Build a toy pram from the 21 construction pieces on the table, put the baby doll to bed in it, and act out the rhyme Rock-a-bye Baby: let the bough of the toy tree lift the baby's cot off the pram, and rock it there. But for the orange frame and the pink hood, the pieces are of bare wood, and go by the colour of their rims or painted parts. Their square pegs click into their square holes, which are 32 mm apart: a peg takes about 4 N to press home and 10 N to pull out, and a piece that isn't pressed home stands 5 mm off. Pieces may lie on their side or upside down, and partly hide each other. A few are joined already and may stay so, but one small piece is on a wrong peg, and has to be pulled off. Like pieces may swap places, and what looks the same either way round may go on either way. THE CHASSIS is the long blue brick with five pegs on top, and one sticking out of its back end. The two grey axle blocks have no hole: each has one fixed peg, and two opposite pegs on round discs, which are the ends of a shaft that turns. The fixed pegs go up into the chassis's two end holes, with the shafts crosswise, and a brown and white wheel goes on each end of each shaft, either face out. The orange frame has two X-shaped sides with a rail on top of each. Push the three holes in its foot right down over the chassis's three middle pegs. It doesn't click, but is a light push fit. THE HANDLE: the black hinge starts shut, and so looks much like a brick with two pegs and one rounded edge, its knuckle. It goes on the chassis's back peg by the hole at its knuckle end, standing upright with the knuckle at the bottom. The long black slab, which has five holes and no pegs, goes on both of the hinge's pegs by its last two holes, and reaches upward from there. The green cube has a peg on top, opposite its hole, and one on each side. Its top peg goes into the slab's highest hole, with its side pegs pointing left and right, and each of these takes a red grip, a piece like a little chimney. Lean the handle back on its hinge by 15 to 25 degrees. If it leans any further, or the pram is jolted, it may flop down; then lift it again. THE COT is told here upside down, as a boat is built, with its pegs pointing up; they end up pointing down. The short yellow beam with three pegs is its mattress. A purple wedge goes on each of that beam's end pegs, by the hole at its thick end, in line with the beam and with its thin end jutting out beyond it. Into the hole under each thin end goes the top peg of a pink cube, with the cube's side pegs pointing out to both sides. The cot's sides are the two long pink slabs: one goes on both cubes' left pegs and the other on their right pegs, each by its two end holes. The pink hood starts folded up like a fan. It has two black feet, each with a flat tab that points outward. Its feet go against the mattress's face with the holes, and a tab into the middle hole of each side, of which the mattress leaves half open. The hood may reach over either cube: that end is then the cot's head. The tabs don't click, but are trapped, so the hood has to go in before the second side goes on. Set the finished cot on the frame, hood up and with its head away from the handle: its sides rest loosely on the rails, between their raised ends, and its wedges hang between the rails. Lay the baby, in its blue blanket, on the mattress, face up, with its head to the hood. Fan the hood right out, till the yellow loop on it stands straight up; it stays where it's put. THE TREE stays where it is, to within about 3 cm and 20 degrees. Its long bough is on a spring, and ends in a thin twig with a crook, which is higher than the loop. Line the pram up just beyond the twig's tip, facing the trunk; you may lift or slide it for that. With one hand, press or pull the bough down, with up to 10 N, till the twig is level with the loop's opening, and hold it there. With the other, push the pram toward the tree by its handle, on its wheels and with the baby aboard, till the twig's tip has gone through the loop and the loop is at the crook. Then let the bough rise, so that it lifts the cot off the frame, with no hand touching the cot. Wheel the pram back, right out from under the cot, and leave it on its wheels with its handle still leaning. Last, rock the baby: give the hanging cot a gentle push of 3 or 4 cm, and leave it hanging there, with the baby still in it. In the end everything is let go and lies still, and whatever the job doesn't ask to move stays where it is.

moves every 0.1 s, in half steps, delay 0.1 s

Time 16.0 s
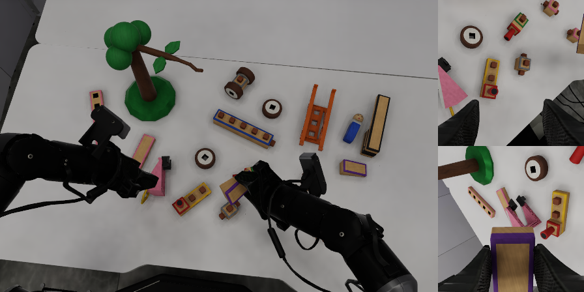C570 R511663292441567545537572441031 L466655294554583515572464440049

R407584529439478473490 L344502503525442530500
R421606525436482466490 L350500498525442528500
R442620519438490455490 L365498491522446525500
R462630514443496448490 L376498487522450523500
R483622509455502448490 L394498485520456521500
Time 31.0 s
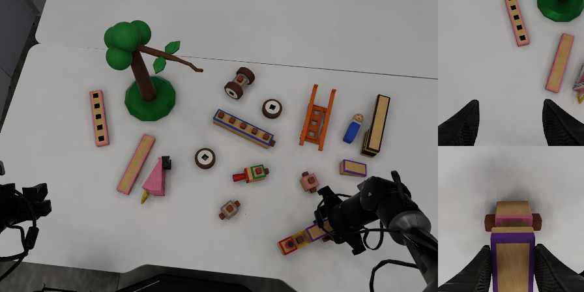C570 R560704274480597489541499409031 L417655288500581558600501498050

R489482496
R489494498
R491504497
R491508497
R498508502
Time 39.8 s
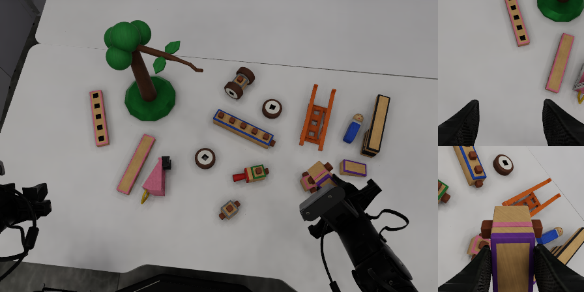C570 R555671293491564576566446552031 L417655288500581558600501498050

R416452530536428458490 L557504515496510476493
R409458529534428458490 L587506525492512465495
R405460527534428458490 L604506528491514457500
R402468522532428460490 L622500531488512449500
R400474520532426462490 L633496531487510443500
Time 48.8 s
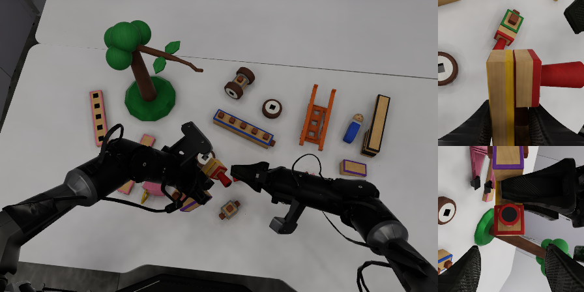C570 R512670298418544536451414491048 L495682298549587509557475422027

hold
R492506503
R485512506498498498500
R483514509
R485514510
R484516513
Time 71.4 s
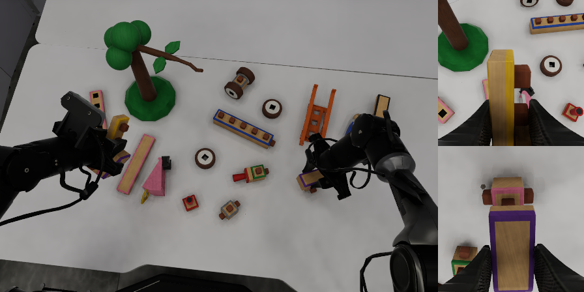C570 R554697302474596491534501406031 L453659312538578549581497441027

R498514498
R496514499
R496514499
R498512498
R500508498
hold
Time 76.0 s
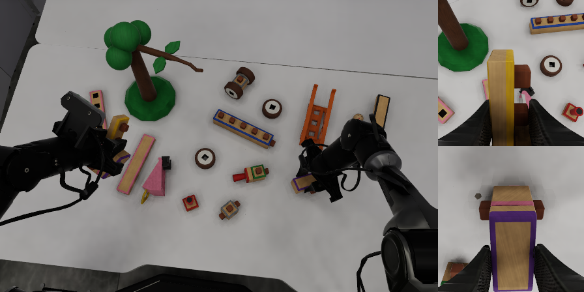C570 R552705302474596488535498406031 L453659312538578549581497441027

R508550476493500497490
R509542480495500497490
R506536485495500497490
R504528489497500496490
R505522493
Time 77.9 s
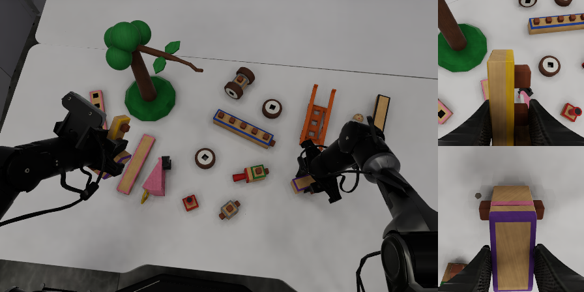C570 R552705301475596490535499406031 L455659312540578548581495441027

R465420520521472515490 L595554471459508472490
R440406530534456523490 L607556463453508469490
R423400535543444528490 L617552459450508465490
R414398530549438531490 L619546457450506465490
R411398524551436530490 L615540457452504465490
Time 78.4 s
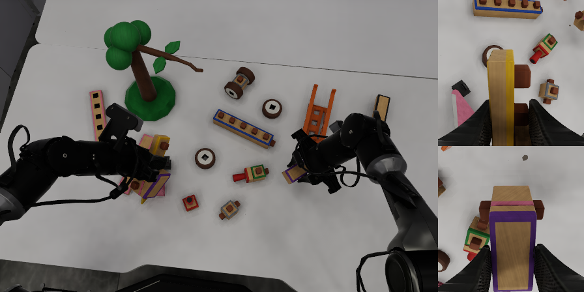C570 R544692306466594500554520418031 L474670304557579522574463444027

R409406513551434530490 L603534461454500469490
R408412505551434528490 L594528465459500472490
R409426490549434529490 L580522469464498477490
R412436480549434529490 L573520472466498479490
R421452474545440525490 L548512482477500485490
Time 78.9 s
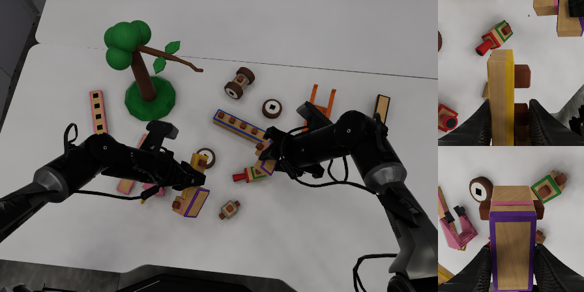C570 R526677306446584508575553460031 L493678297570571502566436460027

R427460475540448524490 L529504491489502492490
R440478489531464517490 L514498498495502495490
R450494502522478513490 L510496498
R469498507513490508490 L508498499
R483498507507496505490 L508498499
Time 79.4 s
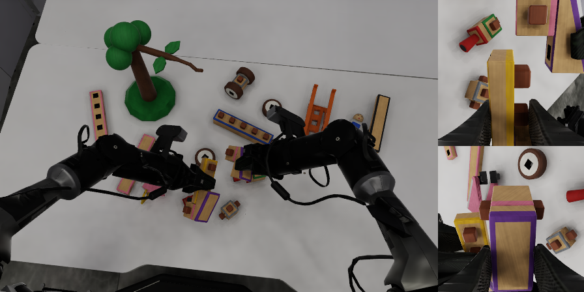C570 R514673302434575507574567494031 L497679296573568498564431465027

R493496505 L506498499
R497494505
R497494505
R497492505
R497494505
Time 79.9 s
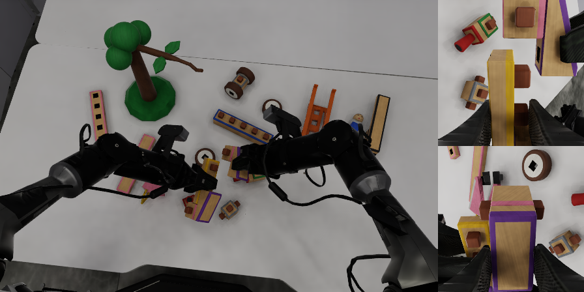C570 R513674303433574507574567496031 L498679295574567496562430465027

R498494502
R498496502
R498496502
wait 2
R490490502
R482484501
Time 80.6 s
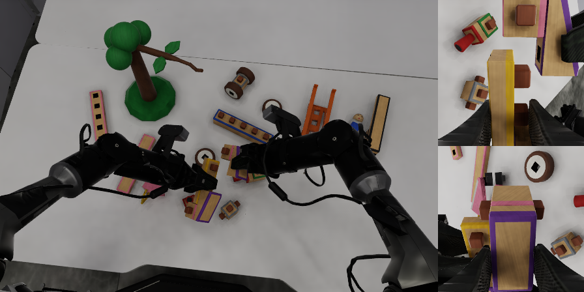C570 R512673303432573508573568496031 L498679295574567496562430465027

R473478498500498498490
R473478496
R473478496
R475480496497498496490
R481492497
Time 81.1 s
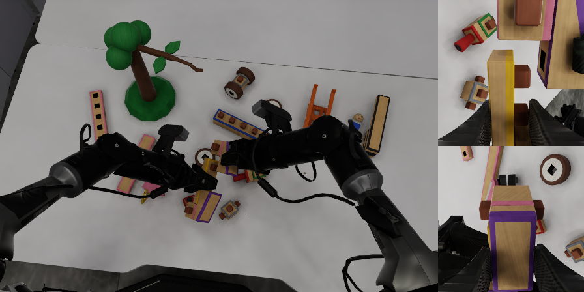C570 R507669304432573509573568498031 L498679295574567496562430465027

R488504498495498497490
R493514497495498497490
R495516493495500497490
R494514491
R496512490
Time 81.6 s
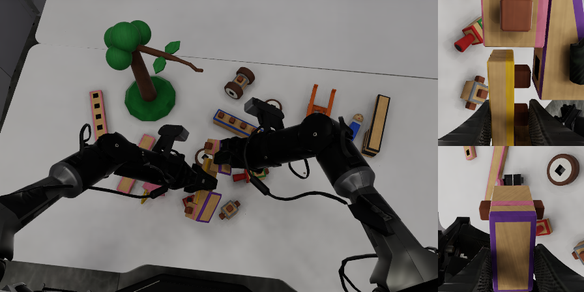C570 R504668304432573508573568498031 L498679295574567496562430465027

R501512492
R503510495
R503508495
R503508495
R503508495
R503506495
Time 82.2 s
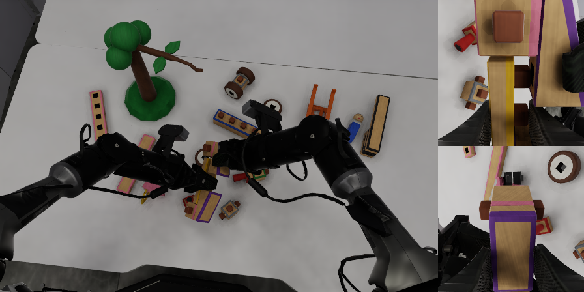C570 R503669303433574507574568498031 L498679295574567496562430465027

R502504498
hold
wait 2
R498502500
R496504503
R494506503
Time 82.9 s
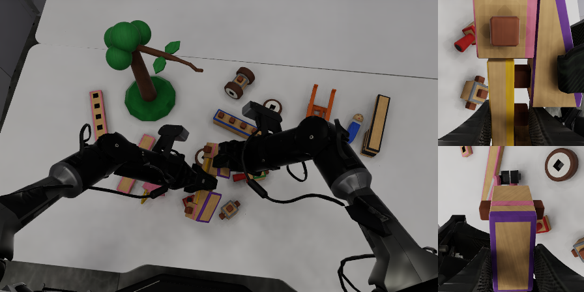C570 R503670303433574507574567497031 L498679295574567496562430465027

R494508503
R495512505498500498490 L504496497502502500490
R493514505 L505492493502502498490
R493514505 L509486492501504496490
R493516505 L511482490501506496490
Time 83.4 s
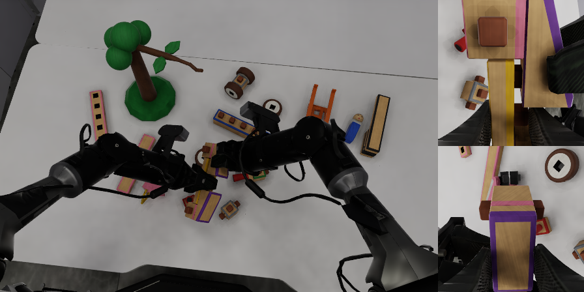C570 R502671303434574507574567497031 L498679295574567496562430465027

R493518505 L512480488501506494490
R491520506 L516476485503508493490
R491522508 L518470483503508491490
R489526508498500498490 L521466480502510489490
R489528508 L523462478502510489490
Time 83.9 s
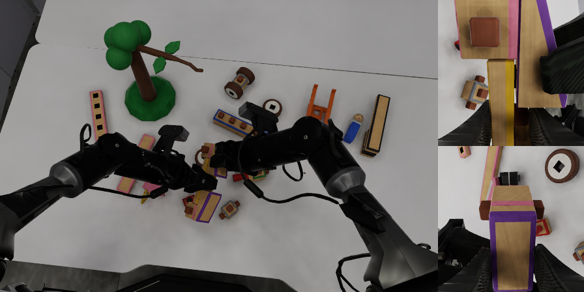C570 R502672304434575507575567496031 L498679295574567496562430465027

R491528508 L525460478502510489490
R491530508 L528456475504512487490
R489534508 L530452473504514485490
R489536508 L534448470504514485490
R500500500500500500490 L500500500500500500490
hold
L504494497
R498504500 L504494497
R498504500500500500519 L504494497
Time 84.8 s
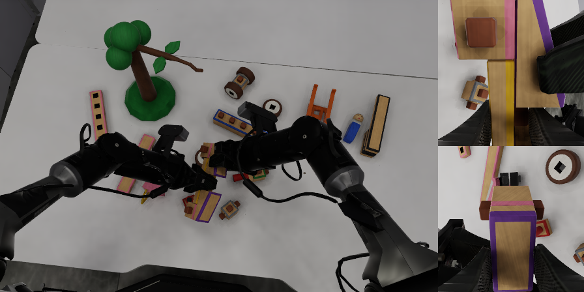C570 R501672304434574507574567497031 L497679295574567496562430465027

R500504500500500500519 L504494497
R500504500500500500513 L504494497
L502496498
hold
hold
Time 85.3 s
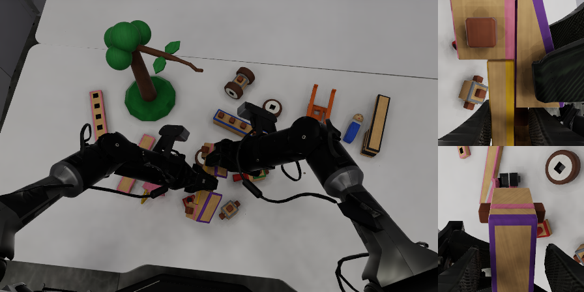C570 R501673304434575507575567497049 L498679295574567495562429465027

hold
R516482501 L479494522501498506490
R533466501 L458488543502494510490
R546450495500500500500 L433486559499490518490
R555436491 L414488568498486525490
R579440465500508498500 L385496581497476533490
R594446442499514496500 L371500579496474537490
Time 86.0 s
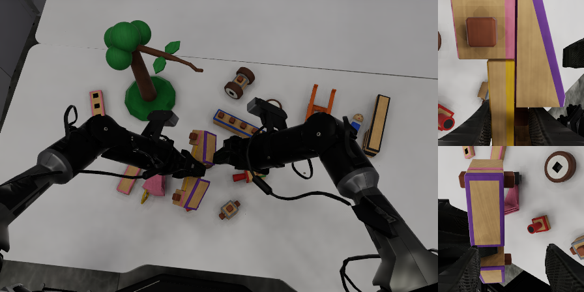C570 R507666303433574508574567497049 L489676303569573497568434467027

R602454417501520494500 L358514561489472544490
R610464403504522489500 L350524548484470549490
R623478405513522478500 L341540532478468554490
R632486412519522469500 L337552518472466555490
R640492425526522457500 L336564502468466556490
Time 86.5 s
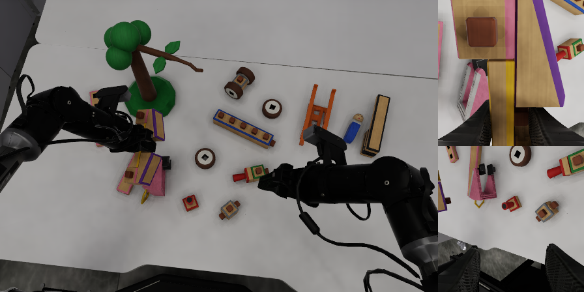C570 R528659287441578520578562490049 L461678315544590502589456486027

R645494434531522451500 L337570494465464558490
R647494442532522444500 L344566511469464558490
R647492446531524442500 L351558530472464555490
R633490448528522445500 L382550576487470545490
R622488452524522448500 L410544608497476535490
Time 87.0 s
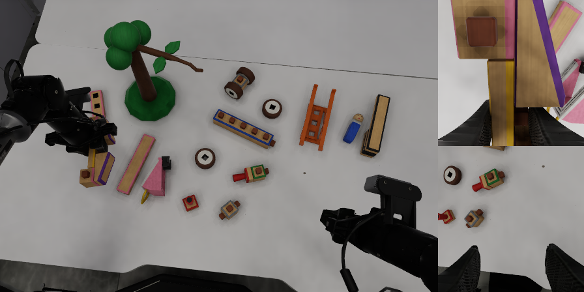C570 R556657273474587543593534487049 L432689318511599489599490512027

R604488455521520452500 L446540632509484521490
R595486459519518456500 L470540639516490512490
R581486461516518463500 L487540624517494505490
R573484464515516465500 L495542608515496504490
R549488478511512478500 L502546573509498505490
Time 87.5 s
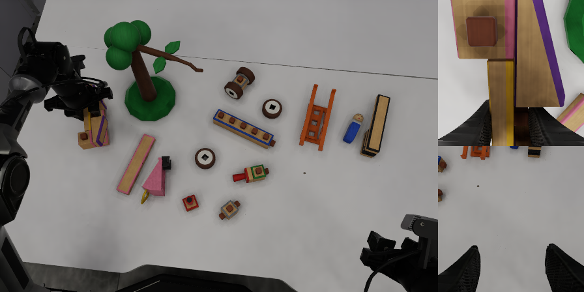C570 R575656263505583555598508480049 L425696344503600497598498520027

R529490489506508487500 L505550544505498505490
R514492498503504495500 L501538518
R508494501 L497524509
R506494501 L493512509503496504490
R506494501 L491508509503496504490
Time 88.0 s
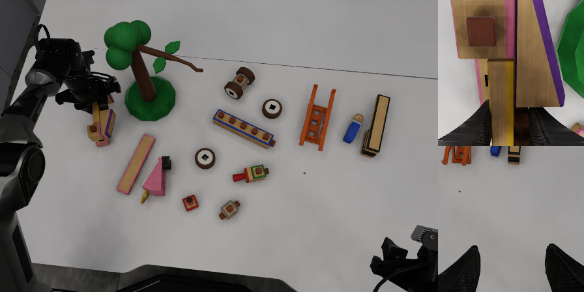C570 R579655261513581557597501477049 L427702349502600498598498520027

R504494501 L491508508
R502494502 L489510506
R500496502 L491510506
L492508503
L496504501
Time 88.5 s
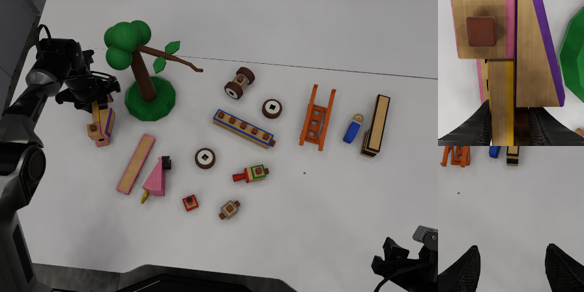C570 R579654261513581558597501476049 L427703350501600499598499521027

hold
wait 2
L498506500
L498512498500500502490
L500512498
L499516496
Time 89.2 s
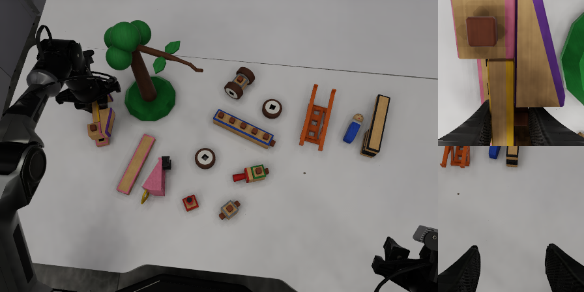C570 R580654261514581558597501476049 L426703351500600500598500521027

L501518496500498502490
L501516496
L501516496
L504514497
L504510497
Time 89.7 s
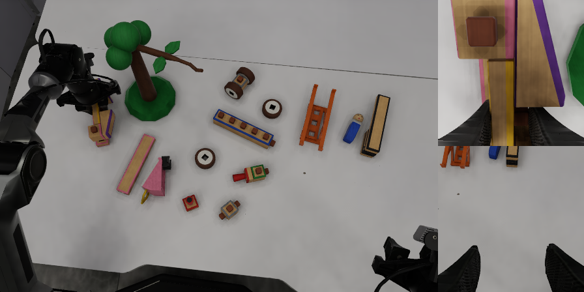C570 R580654261514580558597501476049 L426706351499600501597500522027

L505508495
L503506495
L503504495
L503504495
L505504495
L503504495
L504502497
hold
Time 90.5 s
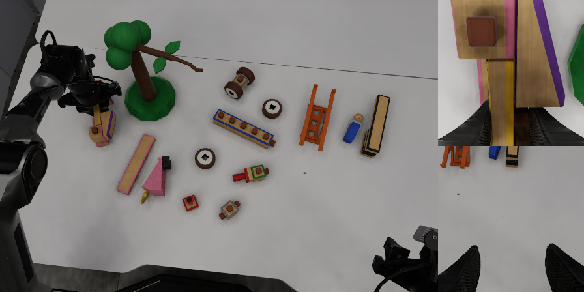C570 R580654261514580558597501476049 L426707351499600500598501522027

hold
hold
hold
L500502500
L498504500502500500490
L498504500
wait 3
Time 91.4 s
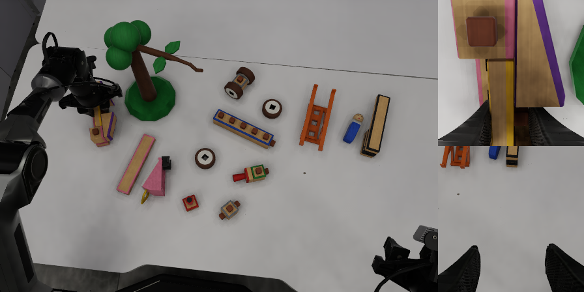C570 R580654261514580558597501476049 L426708350499600500598501522027

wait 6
L500500500
L500502502
L500506502
L500508500
L500516498496500501490
L499522494
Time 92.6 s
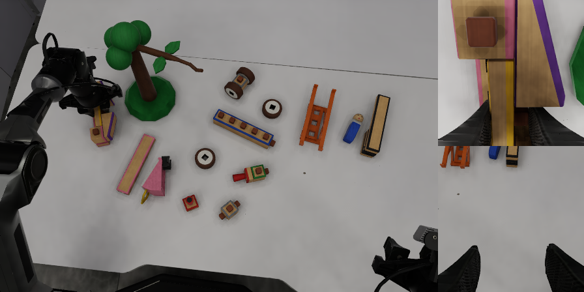C570 R580654261514580558597501476049 L426708350499600501598501522027

L496526490494498501490
L496532488492498499490
L498534488492498499490
L499540484490498500490
L499546482488500500490
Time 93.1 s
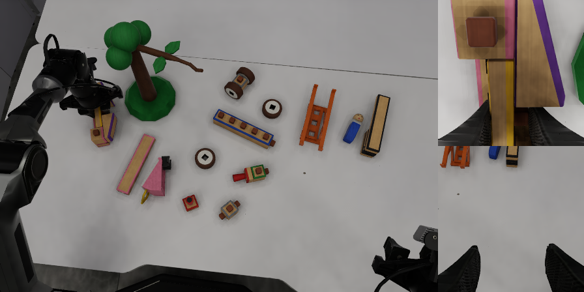C570 R580654261514580558597501476049 L426709350499600501598501522027

L499550480486500500490
L498556476486500500490
L500560474484498501490
L499566470482498501490
L499570468482498501490
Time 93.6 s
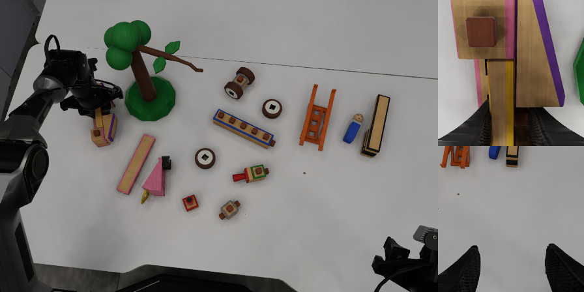C570 R580654261514580558597501476049 L426710350499600500598501522027

L498572464480498499490
L498580462478498500490
L498584460478500500490
L497590456476498500490
L498598452474498500490
L498604450472498500490
L497610446470498501490
L497612444470498501490
L497616442470498501490
L496622440468498501490
L496624440467498499490
L500500500500500500490
L500500500
L500524490494498501490
L500526490494500499490
L498526488494500499520
L498526488494500501520
L498526488492500501513
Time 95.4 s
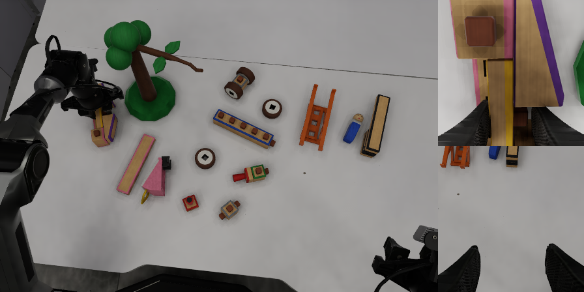C570 R580654261514580558597501476049 L426711350499600500598501522038

L499522492494500501500
L499516494
L499510496
L499508496
L499484496
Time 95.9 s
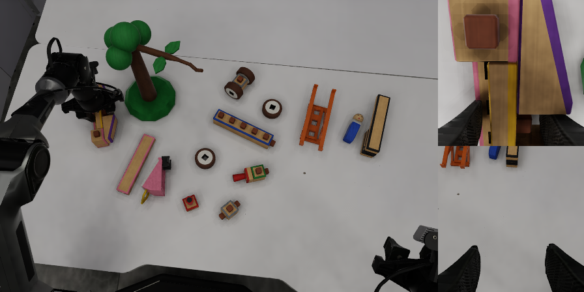C570 R580654261514580558597501476049 L426713349499600499597501522044

L502462498
L489438498500496500500
L477416498504494501500
L444392493512486502521
L415376489521478503521
L392372473525470504511
